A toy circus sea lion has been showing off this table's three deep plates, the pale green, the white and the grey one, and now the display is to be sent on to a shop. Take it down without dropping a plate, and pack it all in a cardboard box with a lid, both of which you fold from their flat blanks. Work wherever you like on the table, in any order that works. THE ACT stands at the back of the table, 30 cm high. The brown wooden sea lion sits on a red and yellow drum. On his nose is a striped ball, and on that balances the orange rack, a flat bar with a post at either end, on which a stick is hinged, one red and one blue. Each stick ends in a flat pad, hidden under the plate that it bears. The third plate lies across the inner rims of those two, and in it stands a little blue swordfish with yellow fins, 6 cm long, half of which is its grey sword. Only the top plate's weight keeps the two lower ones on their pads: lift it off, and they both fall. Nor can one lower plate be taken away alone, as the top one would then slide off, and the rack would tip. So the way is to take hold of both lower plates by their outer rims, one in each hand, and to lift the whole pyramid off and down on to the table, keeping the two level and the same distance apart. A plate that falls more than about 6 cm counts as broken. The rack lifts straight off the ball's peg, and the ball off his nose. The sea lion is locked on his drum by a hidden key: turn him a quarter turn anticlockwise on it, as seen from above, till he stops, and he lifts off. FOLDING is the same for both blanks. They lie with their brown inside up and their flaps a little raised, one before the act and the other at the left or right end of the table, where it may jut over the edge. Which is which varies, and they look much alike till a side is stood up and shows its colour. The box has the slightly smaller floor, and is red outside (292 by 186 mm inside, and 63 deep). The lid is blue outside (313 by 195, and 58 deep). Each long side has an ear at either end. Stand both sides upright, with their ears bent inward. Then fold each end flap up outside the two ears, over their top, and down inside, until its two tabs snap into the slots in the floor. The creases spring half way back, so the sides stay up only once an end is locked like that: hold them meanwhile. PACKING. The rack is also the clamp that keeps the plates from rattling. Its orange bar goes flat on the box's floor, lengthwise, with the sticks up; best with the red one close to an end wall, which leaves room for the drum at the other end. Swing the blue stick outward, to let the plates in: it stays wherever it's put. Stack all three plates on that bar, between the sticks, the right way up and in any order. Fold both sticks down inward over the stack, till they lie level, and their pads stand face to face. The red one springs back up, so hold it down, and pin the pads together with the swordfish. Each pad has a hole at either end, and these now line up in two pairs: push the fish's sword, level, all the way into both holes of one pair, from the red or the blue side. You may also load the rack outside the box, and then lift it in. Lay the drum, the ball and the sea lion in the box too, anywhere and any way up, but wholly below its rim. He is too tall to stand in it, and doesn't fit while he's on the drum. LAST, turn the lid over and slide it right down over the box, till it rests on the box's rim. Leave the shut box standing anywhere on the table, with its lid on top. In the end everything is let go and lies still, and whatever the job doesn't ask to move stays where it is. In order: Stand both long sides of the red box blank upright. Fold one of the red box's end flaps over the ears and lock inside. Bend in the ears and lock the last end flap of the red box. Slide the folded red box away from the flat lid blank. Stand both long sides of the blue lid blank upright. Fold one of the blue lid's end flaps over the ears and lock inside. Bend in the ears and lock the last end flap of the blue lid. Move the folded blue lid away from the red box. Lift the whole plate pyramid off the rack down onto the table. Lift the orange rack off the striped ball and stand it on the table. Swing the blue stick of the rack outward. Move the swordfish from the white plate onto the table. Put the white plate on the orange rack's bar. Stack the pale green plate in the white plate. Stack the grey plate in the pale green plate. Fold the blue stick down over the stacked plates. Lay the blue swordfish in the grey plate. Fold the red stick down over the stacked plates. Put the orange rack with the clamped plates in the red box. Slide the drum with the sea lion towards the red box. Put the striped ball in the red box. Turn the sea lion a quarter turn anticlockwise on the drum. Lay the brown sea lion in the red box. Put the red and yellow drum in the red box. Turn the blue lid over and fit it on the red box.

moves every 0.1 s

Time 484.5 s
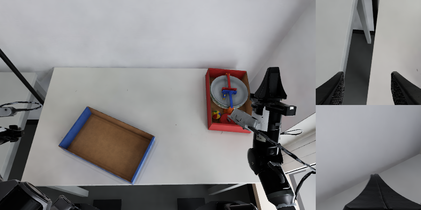C562 R565583321495431573504427431000 L371671314484585551598510515055

hold
R500500500500487512540 L513502508500505499489
R500500500499475524540 L526505516500510498489
R500499499499471528540 L530506519500512498494
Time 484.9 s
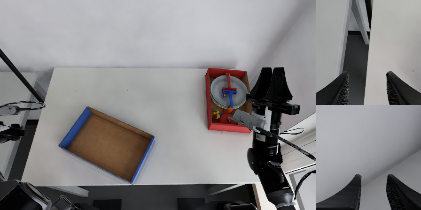C562 R565583321495432573518427434032 L374671316486585551599510511045

R499498498499468532540 L535510516501513497500
R500497497500466535540 L540514513501514496500
R500497497500469532532 L537515510500513496500
R500497497500468532515 L539515508500513496500
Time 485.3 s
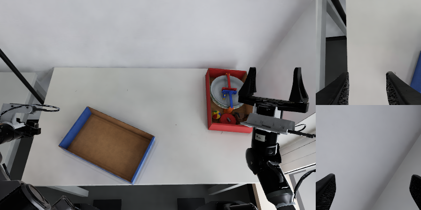C562 R565584322495432574563441450089 L384675321496585553600507495045

R499498498500467533505 L541516506501514496500
R498498498500468532500 L540516504501513496500
R498497497500468532500 L541517502501513496500
R498497497500467533500 L543518501501514496500
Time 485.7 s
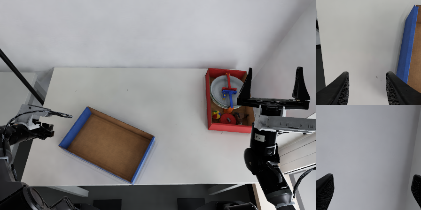C562 R565584322496433574595474482093 L397681324507585553598505478045

R498497497500468531500 L542518499501513496500
R498497497500468532500 L542520497500513496500
R498496497501467532500 L543522494500513496500
R498496496501468531500 L542522493500513496500
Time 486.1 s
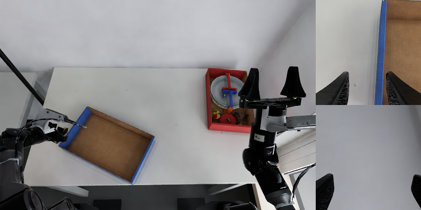C562 R565585322496433574598512516093 L409687324516584551593504464045

R497495496500463536500 L533524498500509496500
R497495496500458541500 L524525505500505496500
R496494495500454544500 L518527509499502496500
R496493494500456542500 L516527508499501496500
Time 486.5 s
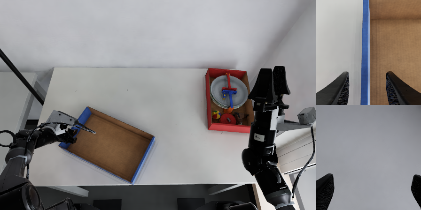C562 R565586323497433574566554552093 L414694327519583552591504459045

R496492493501467531500 L514520504498501496500
R496491492502473526500 L513517503498501496500
R497490491502477522500 L514514501498501496500
R497489491503479519500 L514513501499502496500
